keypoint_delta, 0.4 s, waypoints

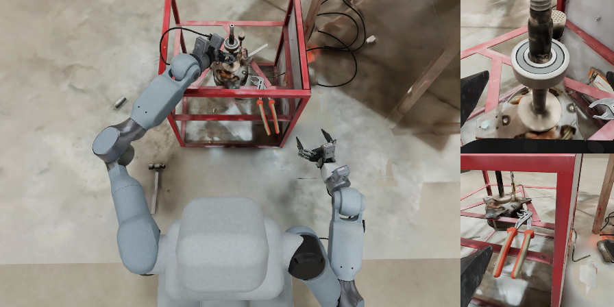R 310 970 395, -28 26 92, 95 -4 30, 101. L 0 951 771, 49 50 71, 82 0 -57, 101. Camera 1514, 1 95 31, 100 -1 0

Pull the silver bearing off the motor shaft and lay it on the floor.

L519525532500501501499499500
